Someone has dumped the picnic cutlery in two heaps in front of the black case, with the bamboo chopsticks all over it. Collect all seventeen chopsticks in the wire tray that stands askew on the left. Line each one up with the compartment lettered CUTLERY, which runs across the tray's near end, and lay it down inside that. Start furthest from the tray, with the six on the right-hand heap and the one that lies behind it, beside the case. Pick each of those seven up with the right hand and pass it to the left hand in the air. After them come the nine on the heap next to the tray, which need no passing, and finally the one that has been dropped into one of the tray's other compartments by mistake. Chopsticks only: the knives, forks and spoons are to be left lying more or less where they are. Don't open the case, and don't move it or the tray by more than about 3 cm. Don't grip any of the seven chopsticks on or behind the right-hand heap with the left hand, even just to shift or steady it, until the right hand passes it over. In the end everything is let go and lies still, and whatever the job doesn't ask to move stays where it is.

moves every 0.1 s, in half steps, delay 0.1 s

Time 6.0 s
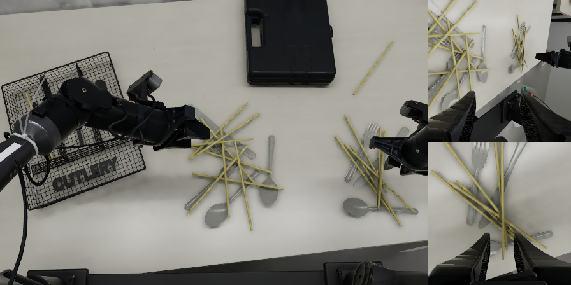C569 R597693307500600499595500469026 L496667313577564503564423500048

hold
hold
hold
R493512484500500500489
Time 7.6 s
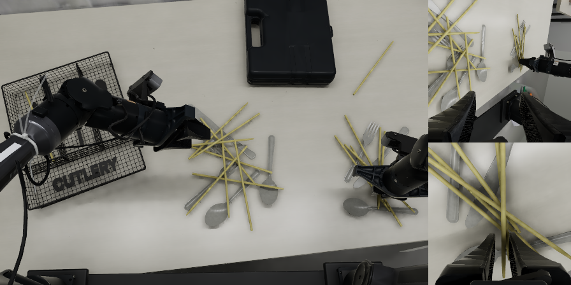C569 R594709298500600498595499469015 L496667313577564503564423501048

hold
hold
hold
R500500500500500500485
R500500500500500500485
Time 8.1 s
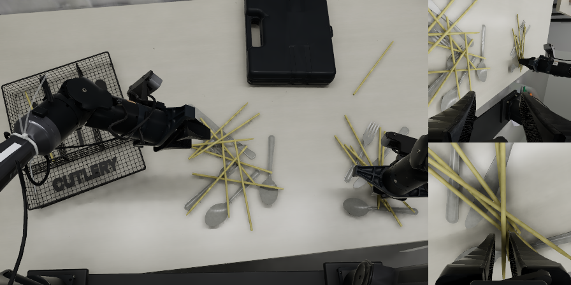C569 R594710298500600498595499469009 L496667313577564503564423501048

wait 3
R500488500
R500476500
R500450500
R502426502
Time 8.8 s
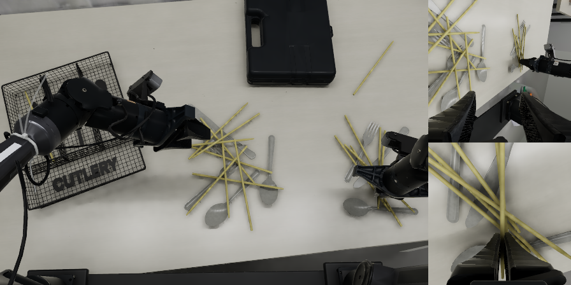C569 R594708298500600498595499469004 L496667313577564503564423501048

R502412502
R500408500
R500436498
R500464498
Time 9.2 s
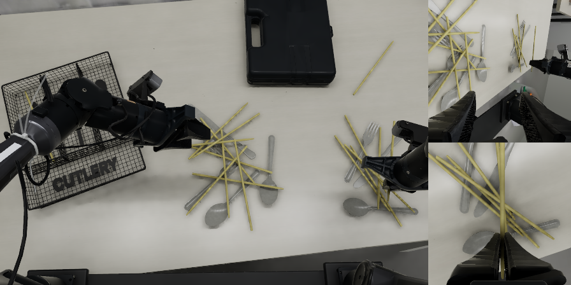C569 R595696299501600499595499469004 L496667313577564503564423501048

R500484498
R500488500
R500488502
R500488502
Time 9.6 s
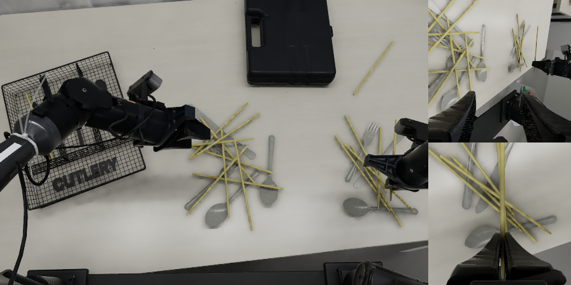C569 R594694299500600498595499469004 L496667313577564503564423501048

R500492502
R500494500
hold
hold
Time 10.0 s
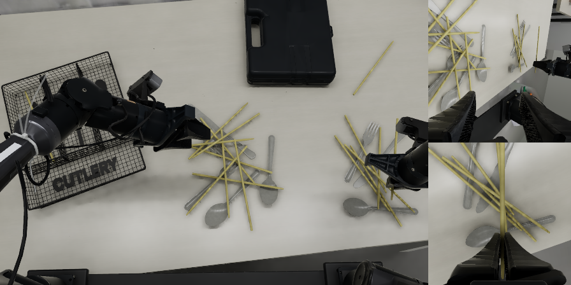C569 R594693299500600499595499469004 L496667313577564503564423501048

hold
hold
R472496503502498508497 L504502504
R442490506505496518497 L508506506
R418488507505494526497 L510508510
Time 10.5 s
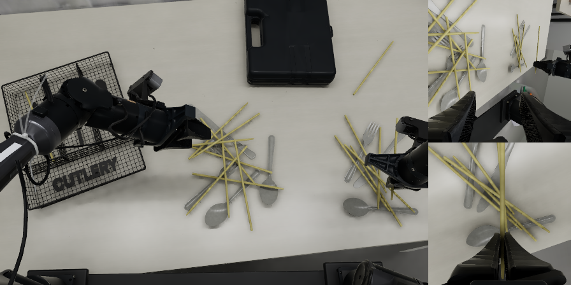C569 R593693299500600499595500470004 L496667313577564503564423501048

R406486506505494532497 L510510512
R402488506505492532497 L511512514
R402488504507492532497 L511512514
R402488504507494532497 L511512516
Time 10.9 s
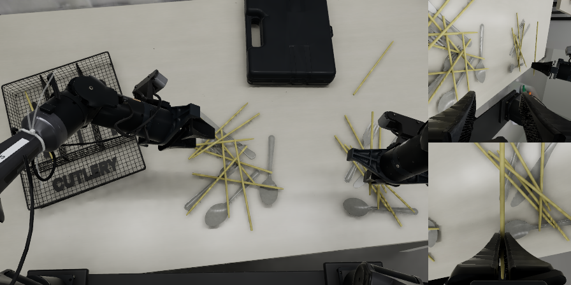C569 R580690301485599503595515474003 L498668314577564502564423502048

R402488502507494532497 L511512518
R402490502507494532497 L509512518
R402490502507492532497 L509512518
R402490504509492532497 L509512518
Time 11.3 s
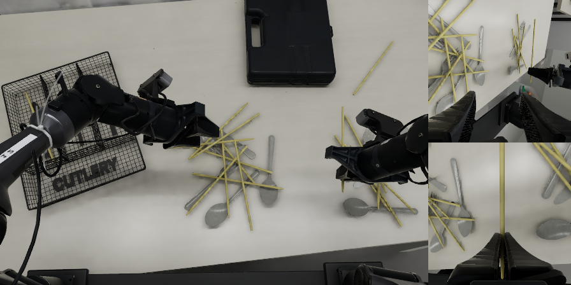C569 R565688302470595506593531479003 L500670315577564501563423502048

R404490506511494532497 L511512518
R404490508511496532497 L511512516
R406492512511496532497 L511512516
R408492513511496532497 L511512516
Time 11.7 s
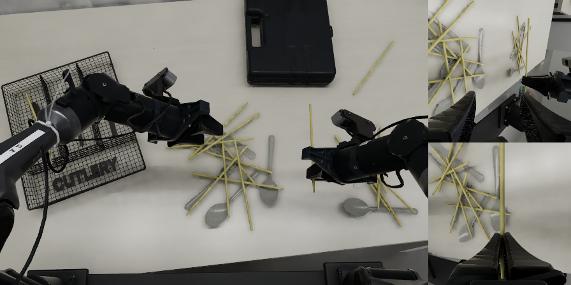C569 R550686302454589508587546486003 L502671317577564501564423502048

R408494513511496530497 L511514518
R408498511511498530497 L509514518
R408502511509498530497 L509512518
R410502511509500530497 L509512518
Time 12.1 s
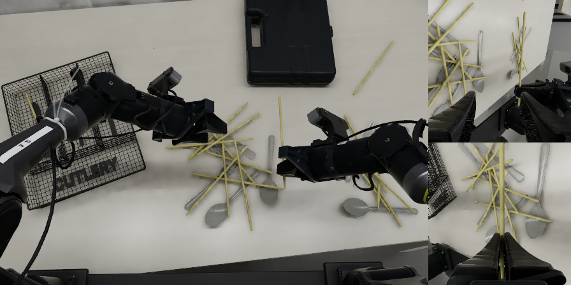C569 R535684303440579511579561493003 L504673318577564501564423502048

R414502513509500528497 L511512516
R440504510507502518497 L507510514
R450506510507502516497 L518518511
R456508508505502514497 L528526509
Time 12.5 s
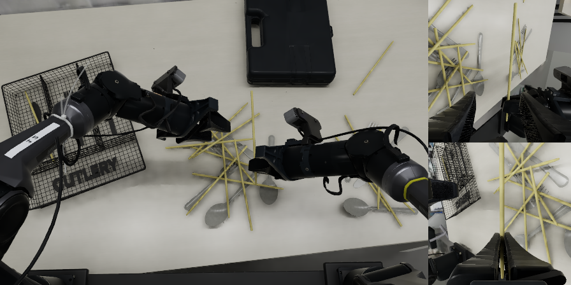C569 R522683305429569514570571499003 L506674320577564501564423502048

R458508508505502514497 L532530507
R462508505502502512497 L528528507
R478508505500502506497 L522522509
R492510502 L518518509
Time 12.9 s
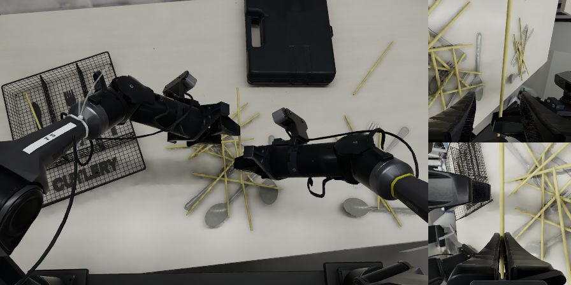C569 R515683305424563516564577502003 L511678320577564501564423502048

R500512502 L514516509
R502512504 L512514510
R502512504 L512514508
R502510502 L512514508
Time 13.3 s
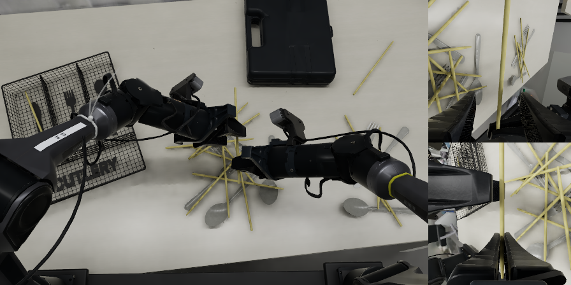C569 R514683305424563516564577502003 L514681320577564501564423502048

R502508502 L510512508
R502506500 L504510508
R500504498 L500506508
L498504508
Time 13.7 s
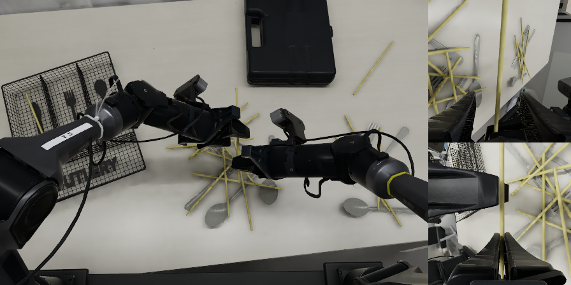C569 R514684306424563516564577500003 L515682320577564501564423502048

L498504506
L498504506
L498504506
L500504502
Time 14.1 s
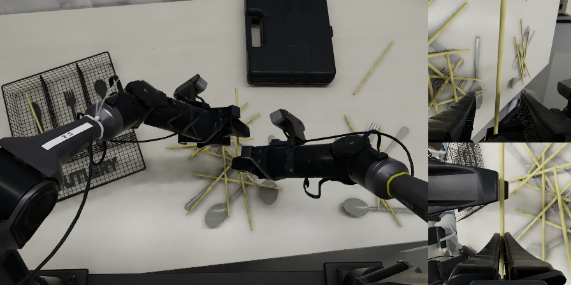C569 R514684306424563516564577500003 L515682321577564502564423502048

hold
hold
hold
hold
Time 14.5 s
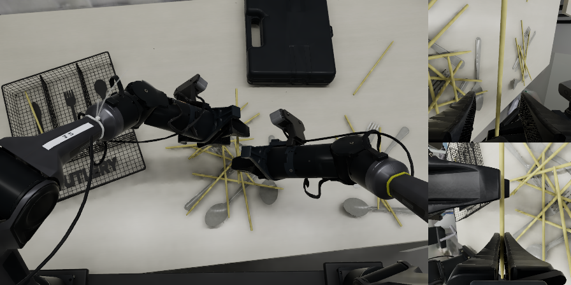C569 R514684306424563516564577500003 L515683321577564503564423501048

L504504500502500498468
L508506500502502498468
L506506500502502500465
L502506498500502500481
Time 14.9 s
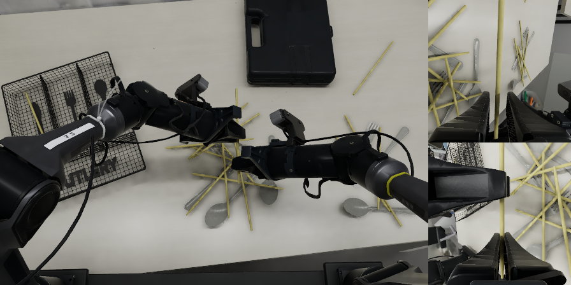C569 R514684306424563516564577500003 L516683321577563503563423500012

L500502500500500500495
hold
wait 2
R502498500500500500523
R504498500500500500523
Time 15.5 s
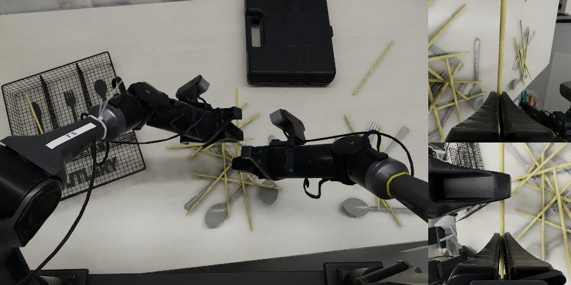C569 R514684306425564516564576500007 L516683321577563503563423500004

R528486497502498496515 L474490497504504506497
R550472492504496492500 L448480496510508512497
R572472489507490482500 L424484491517516519497
R578478487507486476500 L409492487521520525497
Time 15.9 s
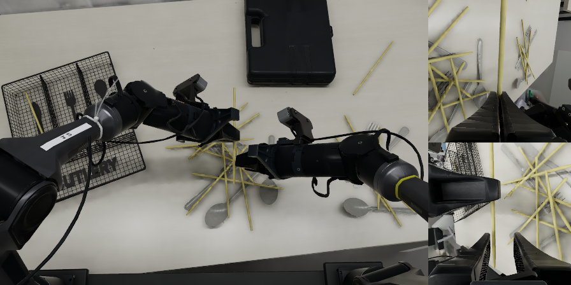C569 R519682306426565517566575501025 L513682321575566504566425495004

R582492491509482470500 L405506484521524529497
R584500495509482470500 L405514482521528529497
R586506499509482468500 L405516482521530529497
R588508501509480468500 L405516482521532529497
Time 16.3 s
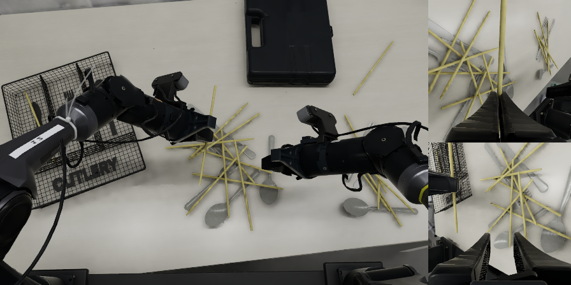C569 R532682305436575514577564510025 L499682320565575504574437477004

R588508501509480468500 L405516482521532531497
R588508501509480470500 L405516482519532531497
R588508501509478470500 L403516482517532531497
R588508501507478468500 L403518482517532529497
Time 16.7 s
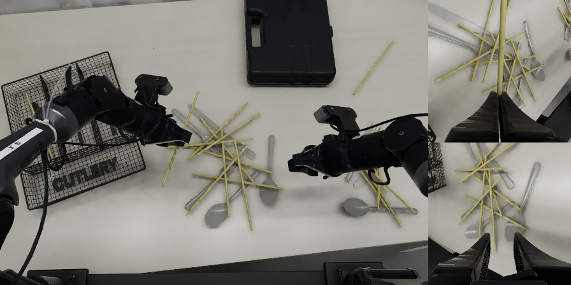C569 R546684305447584511584550520025 L485685318553584504577453457004

R590508503507478468500 L403518482515534529497
R590510503505478468500 L403518482513534530497
R590512501503478468500 L403516480513534532497
R590514501501478468500 L403516480511534532497
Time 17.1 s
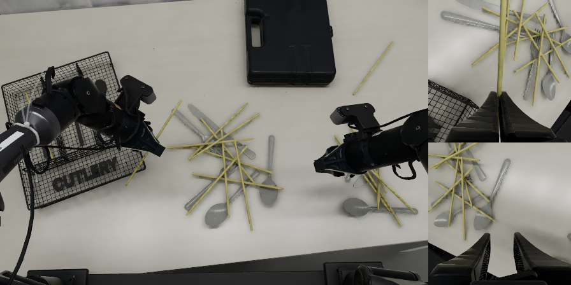C569 R559685306461592510589535531025 L471688317541591504574470440004

R592514501499478468500 L403516480509536532497
R592512501499478468500 L403516482507536532497
R592512501497476468500 L403516480507536532497
R592510501497476468500 L403516480505536530497
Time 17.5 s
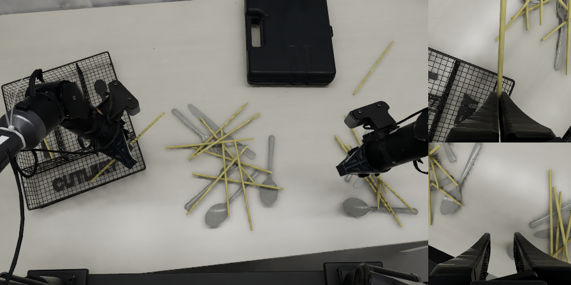C569 R573687306475597506589520542025 L457690315526596504564485424004

R590510501497478470500 L403516480503534530497
R584508501497480472500 L411514481503532528497
R566506502497484478500 L429510483501524522497
R558504504499486480500 L441506486501520520497
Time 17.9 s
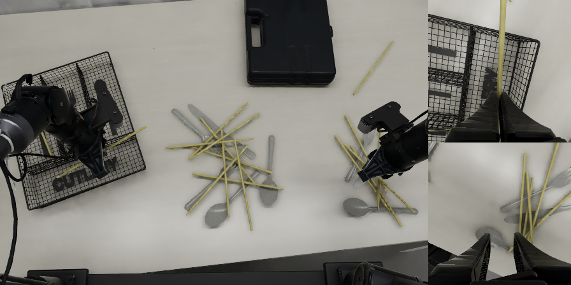C569 R585689306489599502585509552025 L444693314513599503550496413004

R552504506499488484500 L450506488501516516497
R548502506499490484500 L452504488499514514497
R542502508499492486500 L458504490498512512497
R538500509502494488500 L464502489498510512497
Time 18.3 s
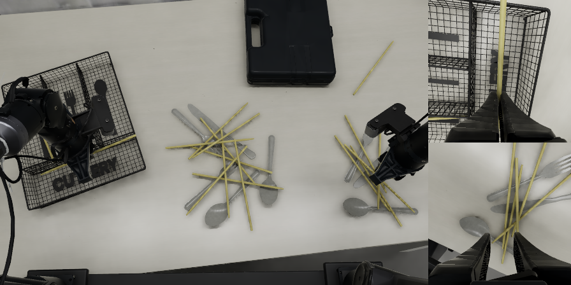C569 R591690306495600499582504557025 L437694313506600503541500409004

R534500507502494490500 L468504489498508510497
R526500507502496492500 L474502491500506508497
R520504507502498494500 L482500491500502506497
R516510507 L486500493
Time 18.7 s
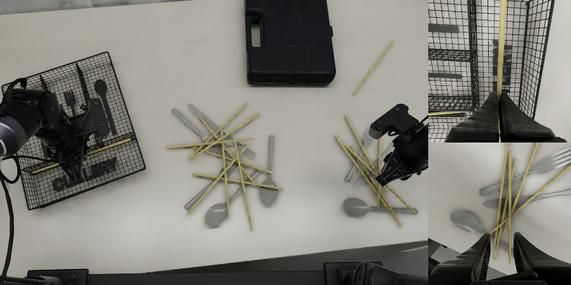C569 R594690306499600499580502559025 L434694312502600502536501407004

R514514505 L488500492
R512512504 L490500492
R512508502 L490500492
R510504500 L490498494
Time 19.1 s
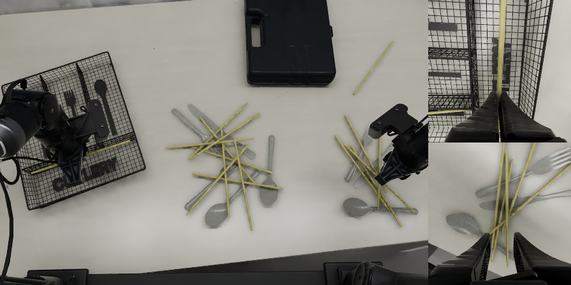C569 R595692307499600500581501559025 L434694312501600502536501407004

R510502500 L494498498
R510502500
R510502500
R510502500
